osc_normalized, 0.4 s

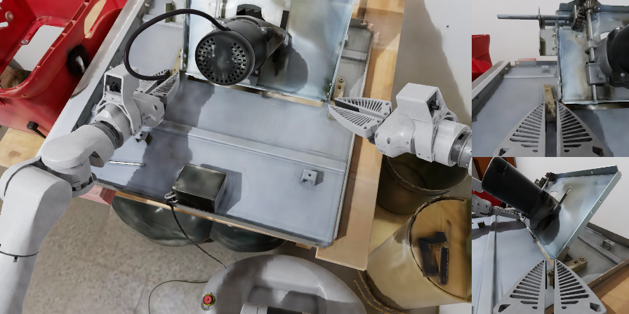R 665 -51 188, 51 75 -42, 83 -56 -1, 13. L 711 320 181, 89 -17 -43, -19 -98 0, 18. Camera 230 29 827, 42 15 -90, 17 -98 -9

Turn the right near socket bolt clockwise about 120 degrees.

[0.017, 0.003, -0.029, 0.000, 0.000, 0.000, 0.75, 0.000, 0.000, 0.000, 0.000, 0.000, 0.000, 0.72]
